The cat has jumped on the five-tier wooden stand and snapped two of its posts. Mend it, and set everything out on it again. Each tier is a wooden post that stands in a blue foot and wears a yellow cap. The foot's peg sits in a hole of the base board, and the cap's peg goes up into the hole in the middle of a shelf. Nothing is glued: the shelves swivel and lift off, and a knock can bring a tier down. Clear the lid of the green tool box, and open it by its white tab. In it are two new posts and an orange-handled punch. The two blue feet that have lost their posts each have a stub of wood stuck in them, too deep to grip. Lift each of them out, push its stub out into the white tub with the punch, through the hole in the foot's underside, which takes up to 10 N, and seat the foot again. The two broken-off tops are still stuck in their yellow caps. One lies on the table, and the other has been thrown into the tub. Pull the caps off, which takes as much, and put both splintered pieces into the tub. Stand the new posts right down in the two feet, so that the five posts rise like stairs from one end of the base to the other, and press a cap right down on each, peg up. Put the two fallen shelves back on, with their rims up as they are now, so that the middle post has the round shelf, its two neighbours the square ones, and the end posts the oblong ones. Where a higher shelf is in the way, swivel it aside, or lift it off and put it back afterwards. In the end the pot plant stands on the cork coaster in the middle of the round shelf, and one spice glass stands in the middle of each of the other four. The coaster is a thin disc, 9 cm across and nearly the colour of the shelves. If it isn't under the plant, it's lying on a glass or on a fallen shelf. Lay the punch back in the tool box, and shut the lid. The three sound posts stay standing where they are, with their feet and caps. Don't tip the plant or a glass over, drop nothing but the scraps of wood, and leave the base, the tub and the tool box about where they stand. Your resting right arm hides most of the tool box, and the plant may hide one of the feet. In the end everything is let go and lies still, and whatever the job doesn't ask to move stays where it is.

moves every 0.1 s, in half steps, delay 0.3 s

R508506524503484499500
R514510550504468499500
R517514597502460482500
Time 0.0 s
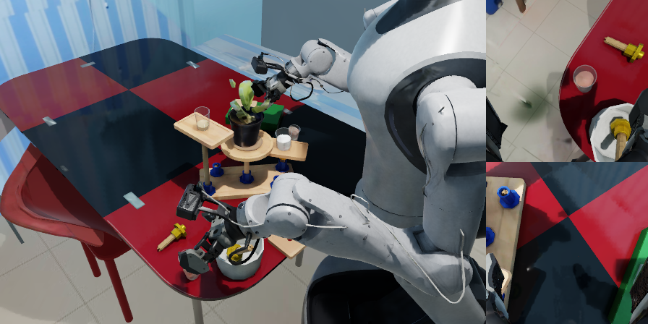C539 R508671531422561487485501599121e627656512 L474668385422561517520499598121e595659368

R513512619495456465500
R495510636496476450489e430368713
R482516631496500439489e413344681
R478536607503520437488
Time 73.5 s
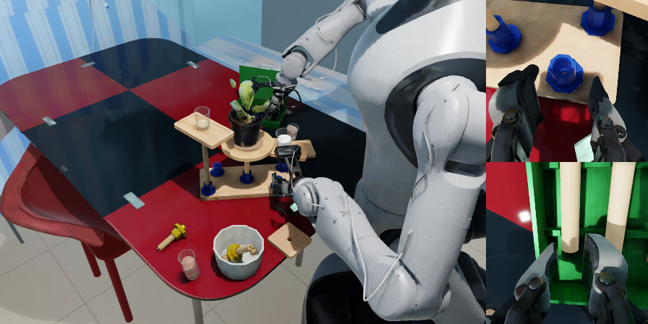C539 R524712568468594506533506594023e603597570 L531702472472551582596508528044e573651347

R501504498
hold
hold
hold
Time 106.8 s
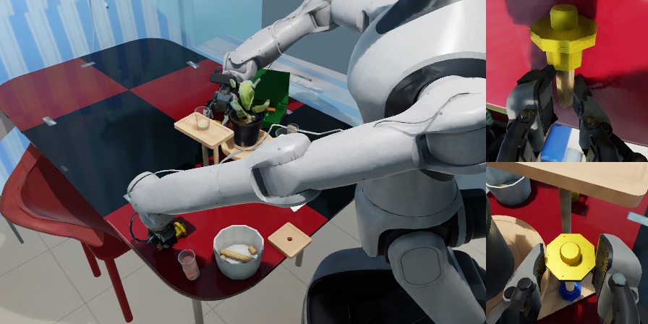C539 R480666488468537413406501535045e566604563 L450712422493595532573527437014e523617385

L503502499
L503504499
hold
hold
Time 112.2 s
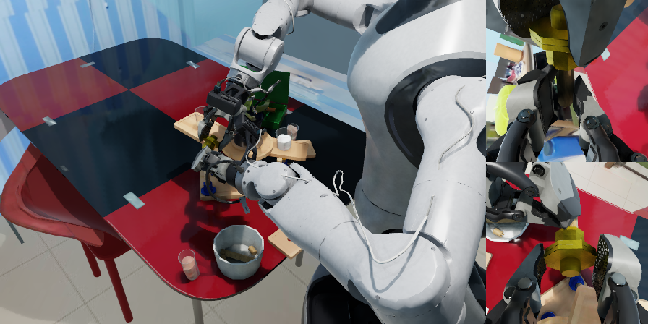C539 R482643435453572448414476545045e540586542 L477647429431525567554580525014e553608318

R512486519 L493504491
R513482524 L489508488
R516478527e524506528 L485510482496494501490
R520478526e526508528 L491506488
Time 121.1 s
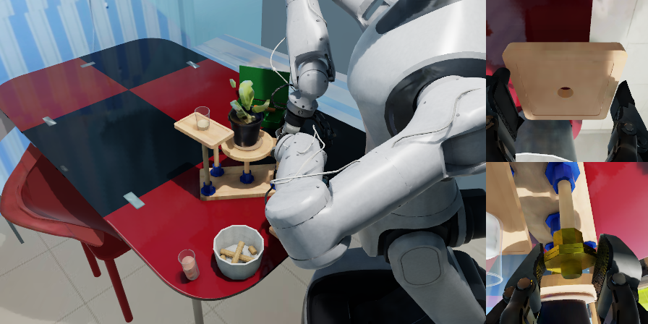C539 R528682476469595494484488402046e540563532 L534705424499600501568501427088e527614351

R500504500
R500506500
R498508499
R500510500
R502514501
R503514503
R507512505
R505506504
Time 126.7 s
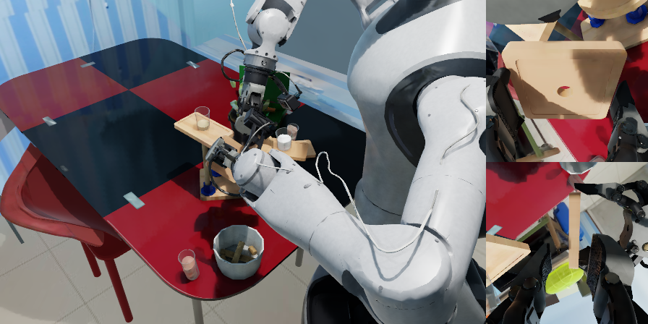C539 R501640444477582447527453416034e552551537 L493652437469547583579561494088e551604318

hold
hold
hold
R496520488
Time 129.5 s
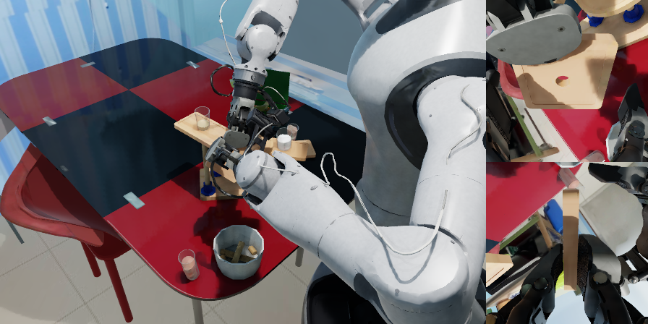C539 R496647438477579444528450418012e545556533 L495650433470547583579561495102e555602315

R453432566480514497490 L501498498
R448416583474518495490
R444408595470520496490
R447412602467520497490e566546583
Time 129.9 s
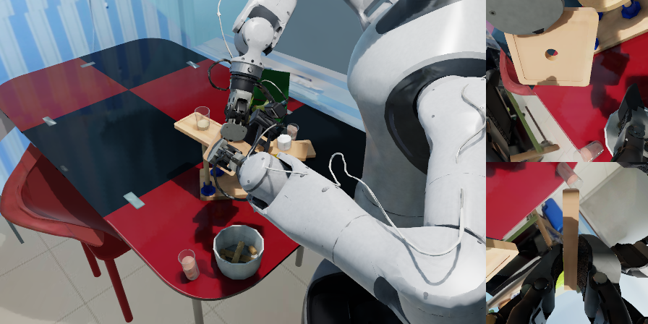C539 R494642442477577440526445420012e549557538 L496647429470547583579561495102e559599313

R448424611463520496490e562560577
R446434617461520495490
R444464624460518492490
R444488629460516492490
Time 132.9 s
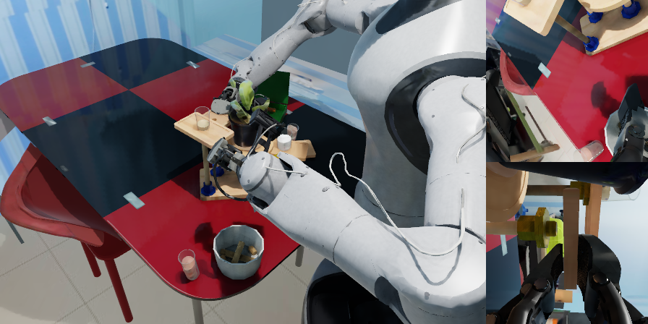C539 R484661496465500406499400500012e563607560 L496647429469547583579561495102e559599313

hold
hold
R500502500
R500506500497502501490
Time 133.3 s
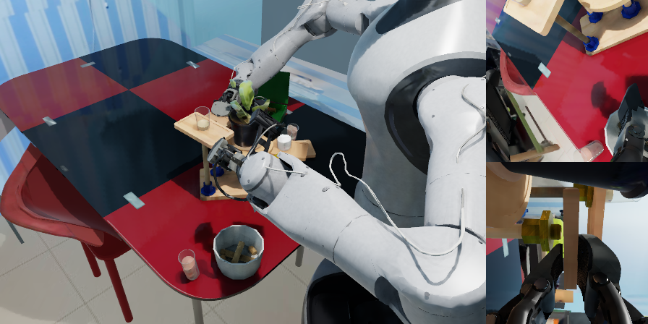C539 R484662496465500406499400501012e563608560 L496647429469547583579561495102e559599313

R500508500
R500510500
R500510500
R500512500
R500508500
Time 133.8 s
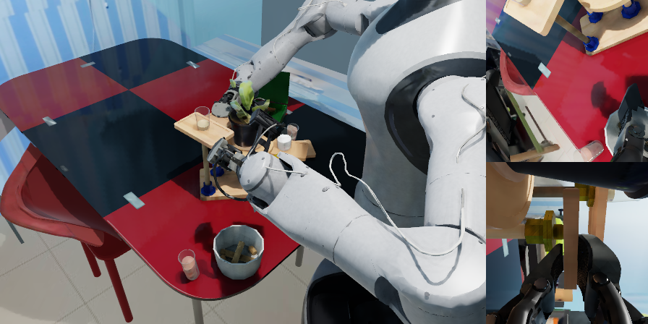C539 R484664496464499407499400502012e563609560 L496647429469547583579561495102e559599313

Re506510500
Re508508503
hold
hold
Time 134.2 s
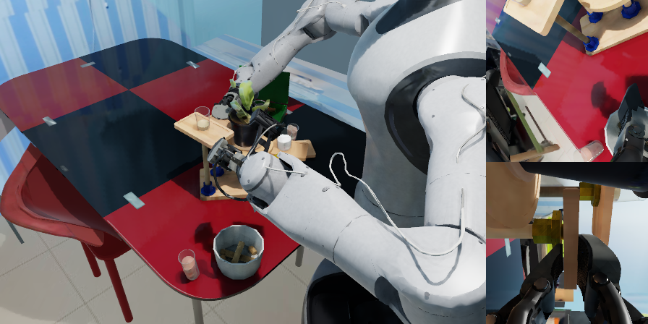C539 R484665496465499406499400502012e562610559 L496647429469547583579561495102e559599313

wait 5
R500506500
R500510500
R501508498
hold
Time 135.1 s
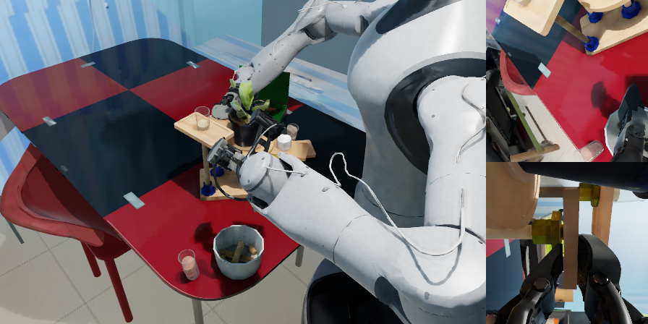C539 R484665496464499407499400502012e563611559 L496647429469547583579561495102e559599313

R501500498500498500517
R501500498500498500517
R501500498500500500514
hold
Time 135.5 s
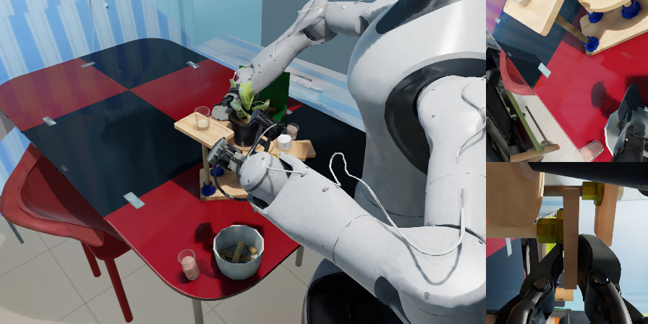C539 R484666496464499407499400502013e563612559 L496647429469547583579561495102e559599313

R510500520
R516500544
R524504570496508486500e544504520
R534504580492514474500e558500527
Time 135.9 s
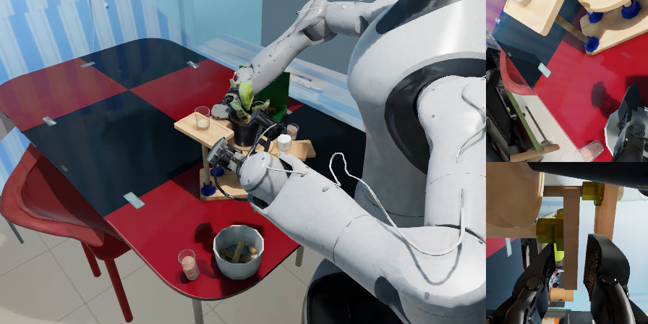C539 R485666497466498406499400502027e564612560 L496647429469547583579561495102e559599313

R563514573485520459500
R585522559481526447500
R607534550478526441514
R618536550477526443514
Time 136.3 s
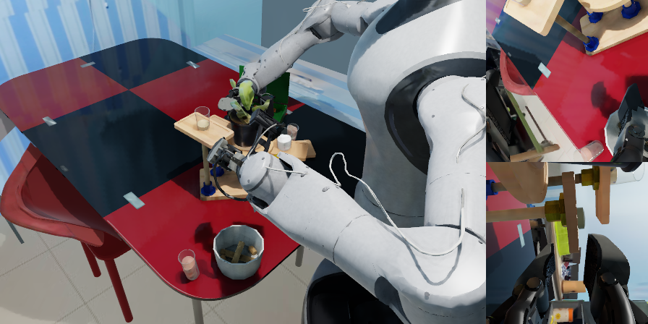C539 R490667509459499409486401507027e571611563 L496647429469547583579561495102e559599313

R624540550476524441528
R628540551476524441521
R629542556476524443523
R628542558477522443512
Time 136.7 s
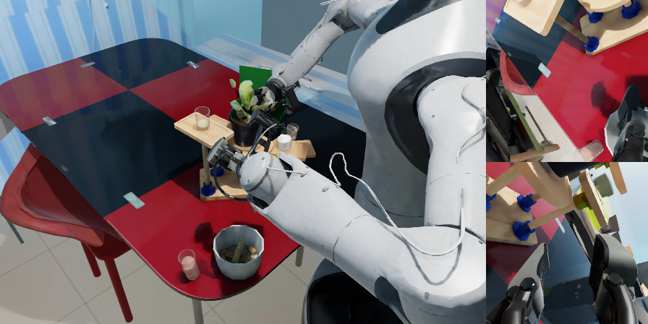C539 R510673519445505417452417527043e588605569 L496647429469547583579561495102e559599313

R621552561479522444507
R612560567481522445500
R592578570487520447500
R572588574490520450500
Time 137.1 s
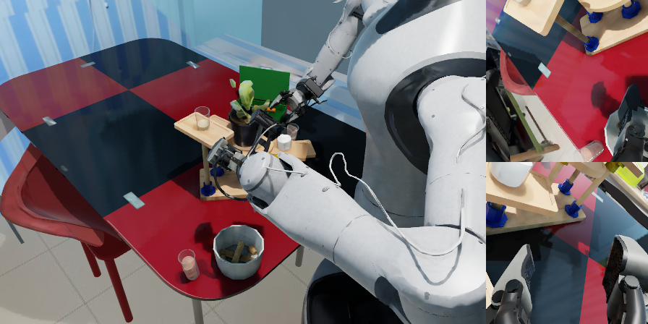C539 R534681530436515425430448549068e600599570 L496647429469547583579561495102e559599313

R542578555494514464500
R525564538498508476500
R511534517498504487500
R508514503
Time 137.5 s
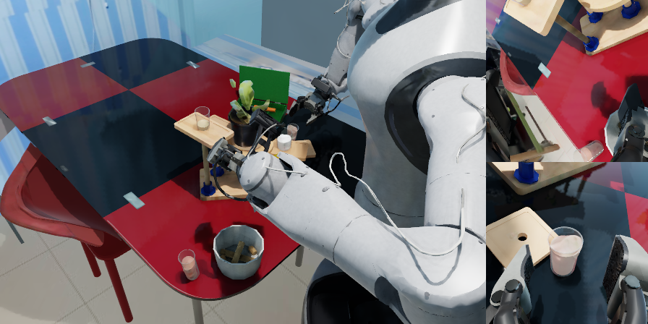C539 R550695544433531432426479564069e600600570 L496647429469547583579561495102e559599313

hold
hold
hold
R491510484502508501493
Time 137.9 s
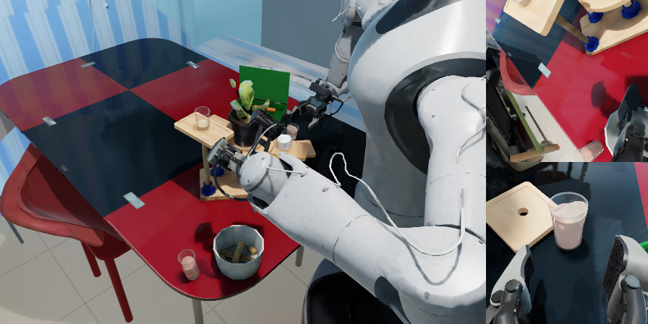C539 R552701547434535434426486566069e597604569 L496647429469547583579561495102e559599313

R477516469502516501493
R476514460497512501493
R476512466497506501500
R478512473
R477508475
R479506482
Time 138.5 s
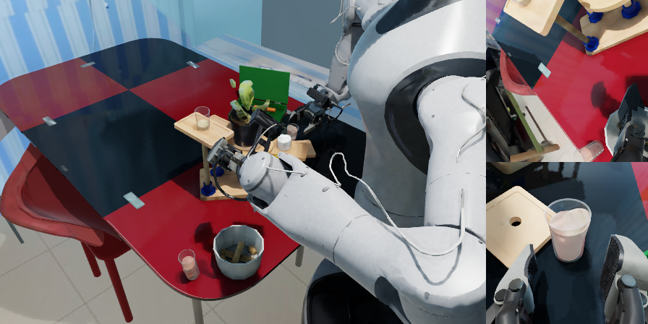C539 R548704543429536440432485572062e597604569 L496647429469547583579561495102e559599313

R482504485
R488502492
R493498495
R496498499500500500465
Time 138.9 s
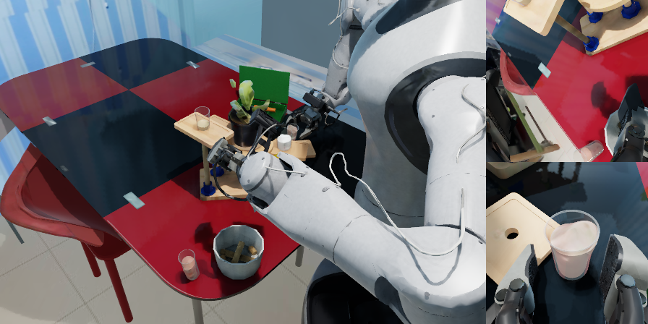C539 R544707539428536440432485572061e595606569 L496647429469547583579561495102e559599313

R496498499500500500465
R496498499499500502476
R496498499499500502491
R498498499500500500491
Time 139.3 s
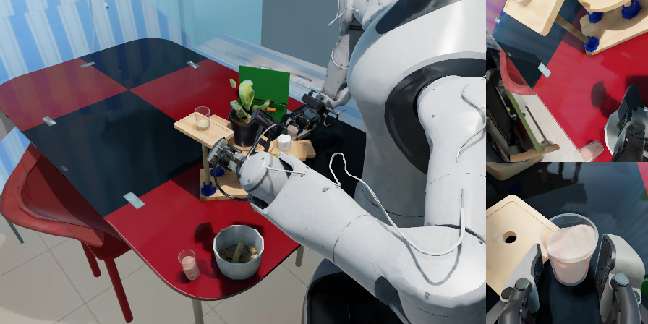C539 R544707538429536440432485572043e595606569 L496647429469547583579561495102e559599313

R500498500500500500491
hold
hold
hold
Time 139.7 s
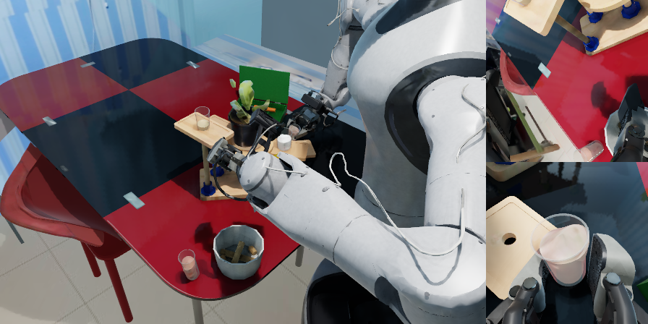C539 R543707538428536440432485572035e595606569 L496647429469547583579561495102e559599313

hold
R498476499
R498450499
R474424489500488500490
R453410477501476498490
R415414458501476503490
R398428441503478503490
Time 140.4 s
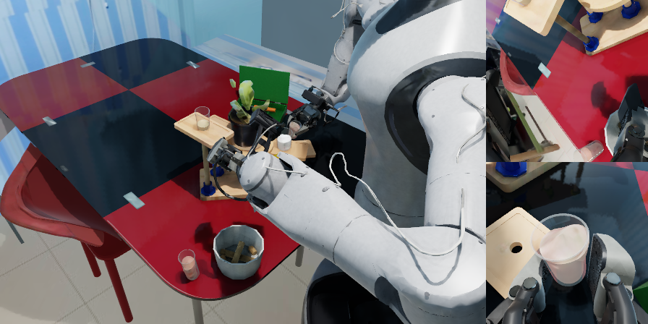C539 R543701536431536437430487570035e599601570 L496647429469547583579561495102e559599313

R395432425499478502490
R395428425499480502490
R399418431499480502490
R402406436499480502490
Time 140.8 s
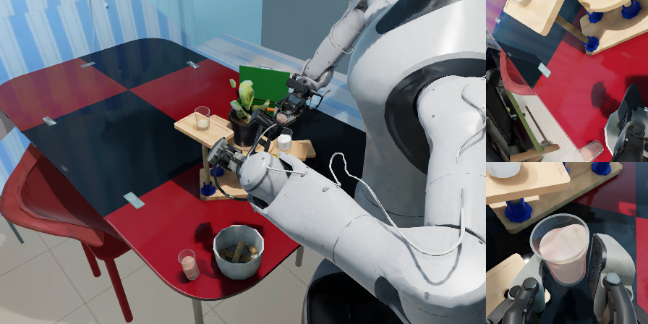C539 R529687526444539427419489557035e604595570 L496647429469547583579561495102e559599313

R401400449499482502490
R401398455499484502490
R397406455502484501490
R391414453502484501490
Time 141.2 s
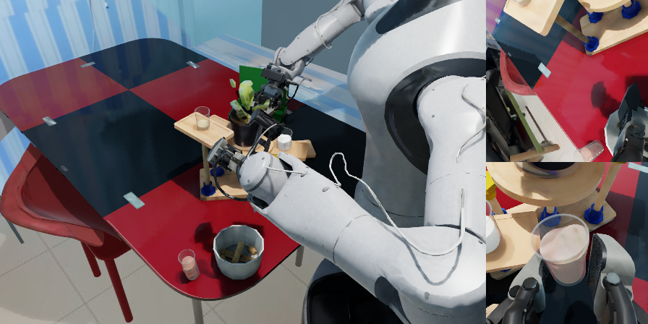C539 R508669512457540419410491544035e597598570 L496647429469547583579561495102e559599313

R399440437499474502490
R408468423498464499490e351506460
R439496426501470498490e374492460
R467510438504478501490
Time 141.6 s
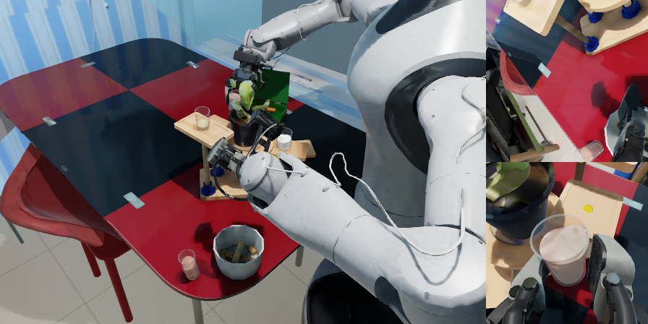C539 R492655504466541415406492534035e585600569 L496647429469547583579561495102e559599313

R486514455502490501490
R491518465
R496508482
R501504492
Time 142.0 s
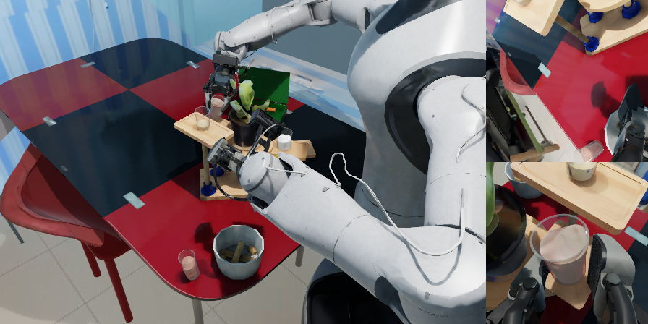C539 R482654491482540410402492516035e565600563 L496647429469547583579561495102e559599313

hold
hold
R500510500 L506504502503496491500
R498520499 L512508502508492482500
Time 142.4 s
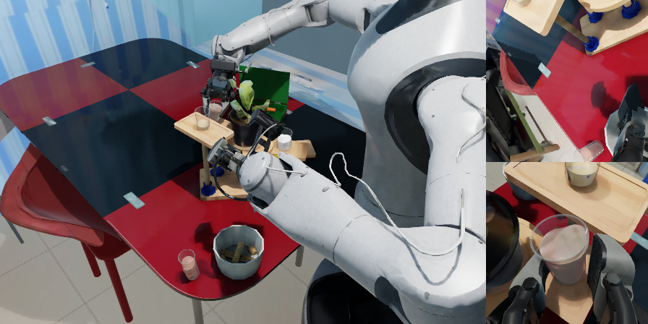C539 R480655488482541410402492516035e562600561 L496647429469547583579561495102e559599313

R497520501 L521512501512488472500
R499516502 L525516500513486464500
R499508502 L529518502515484458500
R499506502e489482496 L529520502517484457500
R497502501500500500516e487478495 L532520500517484457500
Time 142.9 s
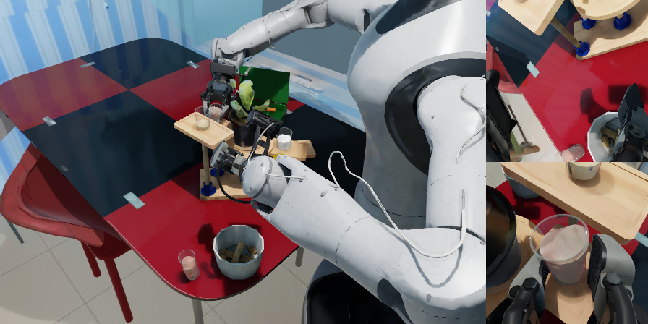C539 R480658487483541410401492515035e561601561 L499648429471546584588548504102e560599312

R497500503501500498516 L532520500517482457500
R497500503500500500512 L531520502515482457479
R499502504 L533522503515484457479
R502494524 L531520502515484457470
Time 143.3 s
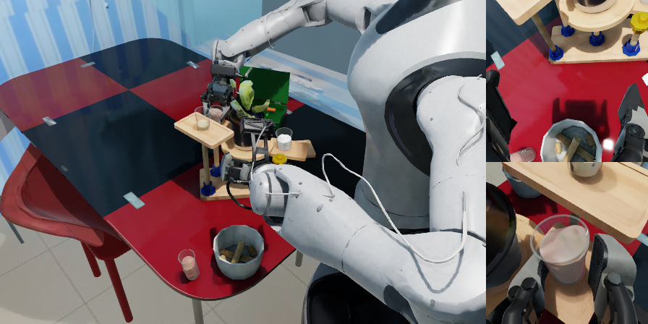C539 R481658487483540410401493515042e560599560 L504652430475544586597518519102e562600312

R506484544e512478508 L532520500515482457481
R508474567502506501500e529472519 L532520500515482457472
R509470577504510501500 L533520503515482457481
R525492568509534503500 L531518502515482457475
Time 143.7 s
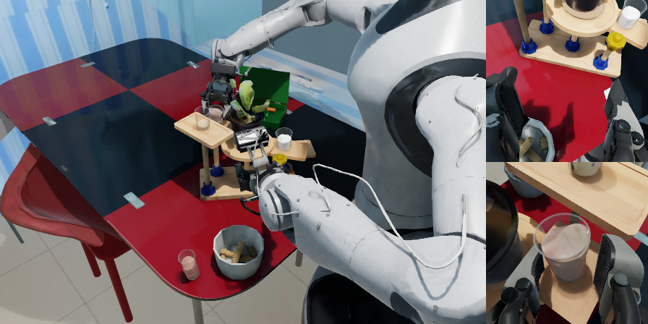C539 R481657489484540410401493515049e561598561 L510655430477541588594485531073e564601311

R540518556516556503500 L533518503515484457484
R584546551517556487508 L531520502513482456489
R602562553519552477508 L531520502513482456500e518514498
R609570551519548469529 L533518503515482457500e518516498
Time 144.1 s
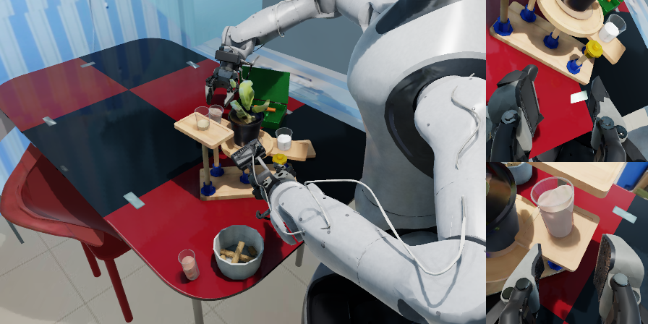C539 R483656503467545417406489531049e574595566 L516658431478538590580454539041e566602311

R612570548519546464524 L531518502516482455500
R611570547519544458538 L531518502516482455500
R610570543520544456526 L531520502513482456500
R606568537522542455519e546484489 L533520503513484456500
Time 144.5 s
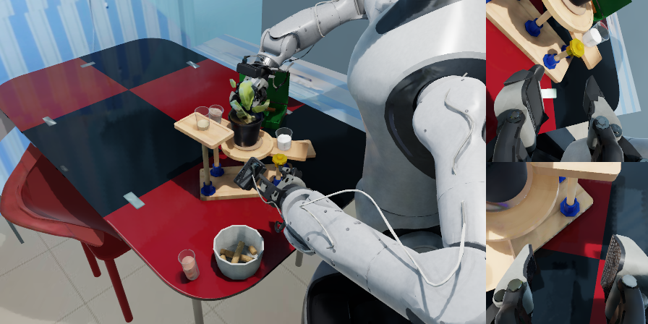C539 R502670515451565442422496563071e603598570 L522662431478535591555427541035e568604310

R608568529520540454506e523478495 L533518503513484456500
R609570517521538452500 L531516502514484460500
R609572511521540452500 L528514504513486464500
R599566490520538454500 L522512503509490474500
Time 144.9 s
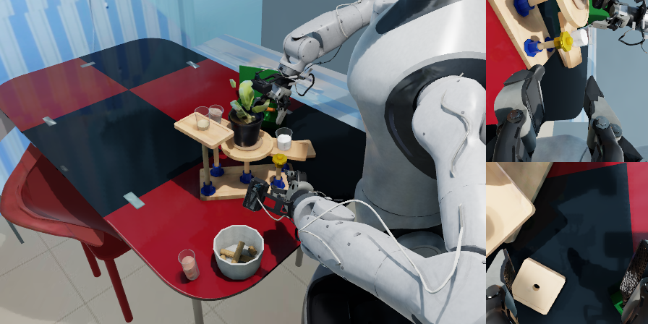C539 R523684526461587470447505585104e616598567 L528665432477532592524411538035e570605310

R593564477520536456500 L518508504507492481500
R570548469514524467500 L509504503504496489500
R552536472511516474500 L506502502
R525520483505508487500
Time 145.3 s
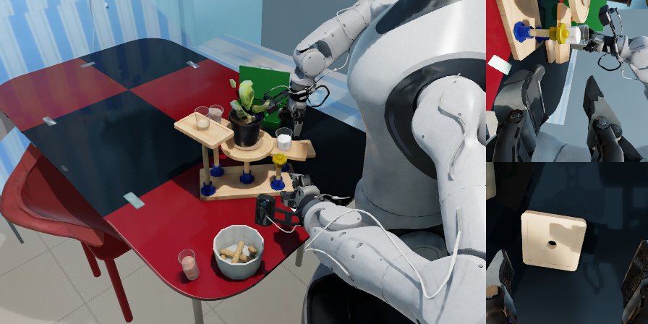C539 R543698529487599495478502598105e612596568 L532667432475531592501405532035e571606310

R508508490
hold
hold
hold
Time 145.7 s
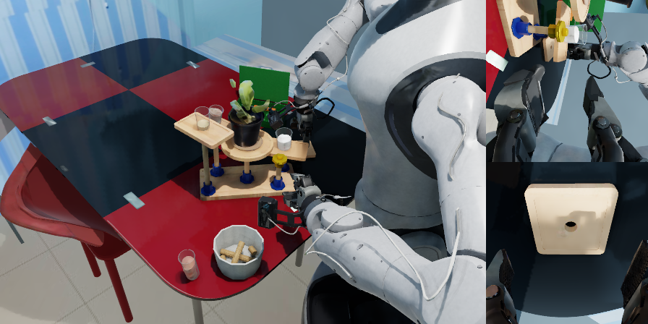C539 R552704525502600502489499599105e601598570 L533668432475530592497405531035e571607310

R502524501
R502546501
R506550500
R504542499
R502532501
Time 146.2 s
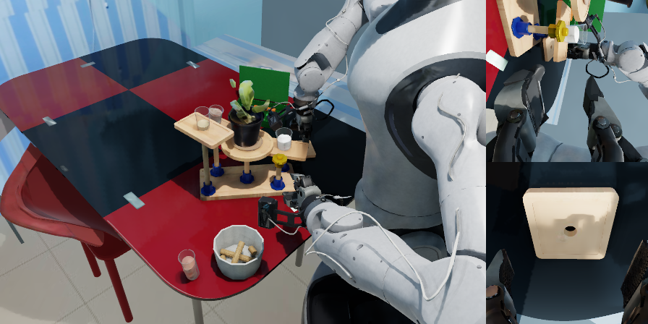C539 R552708525501600501489499599105e599598570 L533668432475530592497405531035e571607310

R502524501
R502512501
R503506499
R502502501502500501465
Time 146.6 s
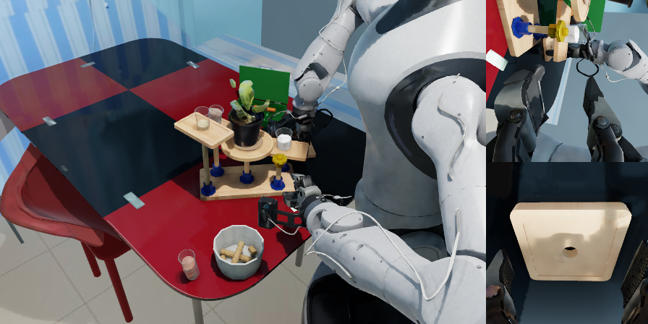C539 R552714525501600501489499599105e594600570 L533668432475530592497405531035e571607310

R502502501502500501465
R501500498500500500475
R501500498500500500482
R501500498500500500482
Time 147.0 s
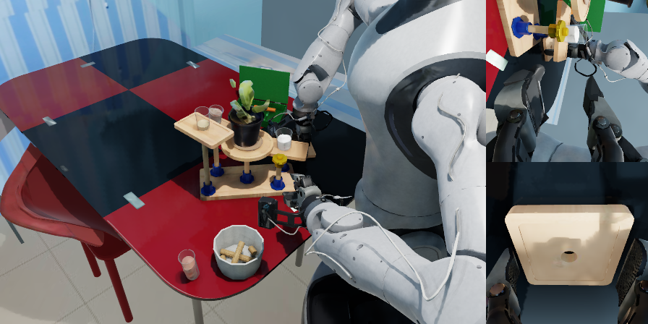C539 R552715526501600502489498599088e593600570 L533668432475530592497405531035e571607310

R501500498500500500482
R501482498
R501464498
R498438499496496499490
R496422501492494499490
R503404497476480496490
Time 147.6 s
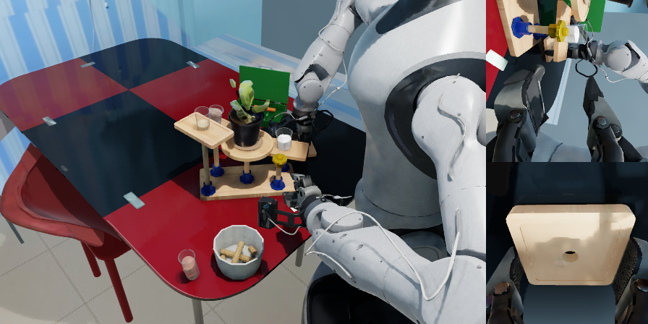C539 R553713525502600502489498599088e595599570 L533668432475530592497405531035e571607310

R515394493461466491490
R524400474462462489490
R527414452464460487490e518488496
R527428416466454488490e468490508
